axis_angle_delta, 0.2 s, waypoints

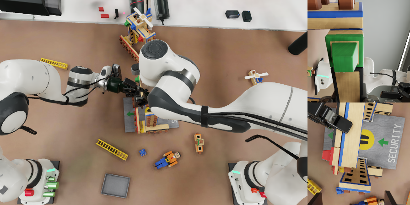R 276 -28 330, -2 -1 -100, 26 -97 0, 88. L 367 16 257, -27 -96 5, 14 2 99, 32. Camera -12 -4 1117, 35 -4 -93, 0 -100 4

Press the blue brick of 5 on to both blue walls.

right position: -2.3 -0.3 -0.8; rotation: 0.01 -0.13 -0.99 9.0
left position: 0.0 0.0 0.0; rotation: 0.37 0.63 -0.68 0.1; gripper: 0.0
